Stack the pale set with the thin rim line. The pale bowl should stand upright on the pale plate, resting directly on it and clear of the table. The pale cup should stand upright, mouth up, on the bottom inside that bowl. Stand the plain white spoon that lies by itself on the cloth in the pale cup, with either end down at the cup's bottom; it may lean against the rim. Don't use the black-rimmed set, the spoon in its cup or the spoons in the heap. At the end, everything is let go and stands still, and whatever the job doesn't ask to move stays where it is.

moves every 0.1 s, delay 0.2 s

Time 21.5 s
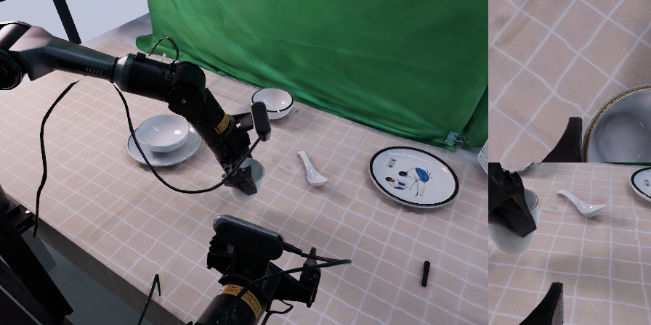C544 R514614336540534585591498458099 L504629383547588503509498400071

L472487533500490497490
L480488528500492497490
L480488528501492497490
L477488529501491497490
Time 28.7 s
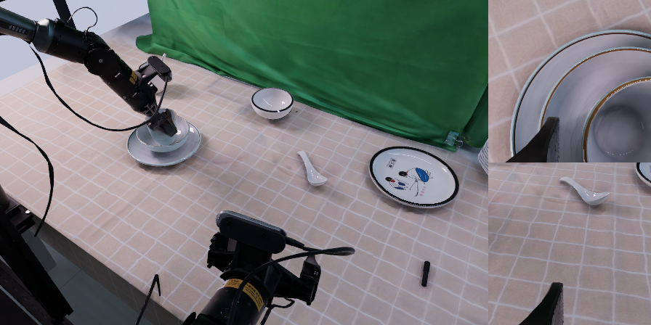C544 R513616336538542583591499459099 L453632431542587526556498417096

R506498512485498504492 L484469491502500498500
R506502514482497505492 L479470488503500497500
R505503512484497504500 L481477489502500497500
R505503515484495503495 L475484486503499496500
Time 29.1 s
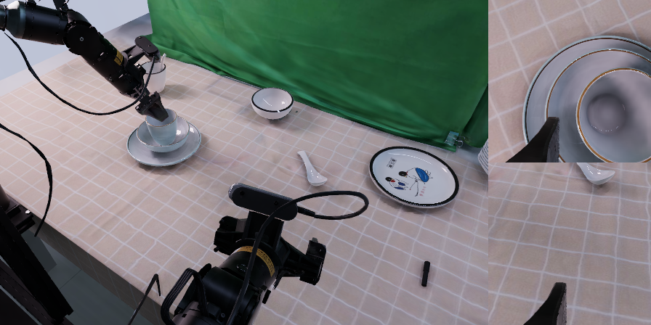C544 R515615340533557575592498461093 L450619428545585527556497417096

R506504518482494504495 L469487483505499494500
R506503518484494503500 L471490485505499494500
R507503523483493503493 L472487486507499491500
R508504528482492504494 L471485485508499489500
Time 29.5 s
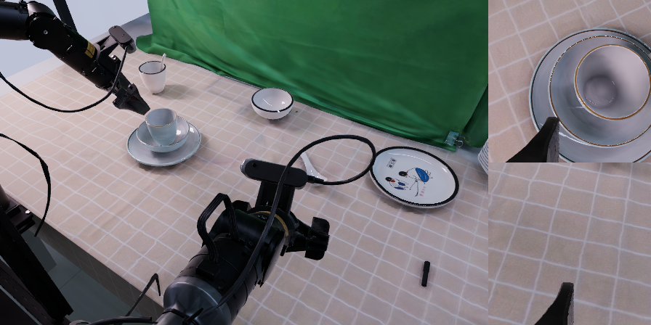C544 R517616345527572564594495466087 L442612423550581530555497417096

R507504524485493503500 L476488488507499490500
R509505527485492502491 L478490490507499490500
R510507531484491502491 L478489490508499490500
R510504531486491501500 L480490490508499490500
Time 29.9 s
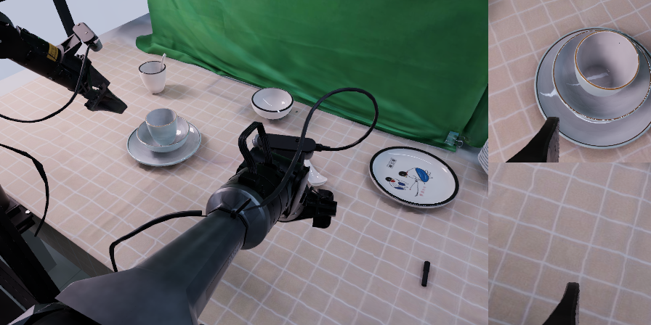C544 R519617354519583552596494474079 L434607418558573536555497417096

R511505533486490500491 L482491491507499490500
R512505535487489500491 L483492492507499490500
R513506538486488499495 L483492491508499490500
R509505525490491499500 L489494494506499493500
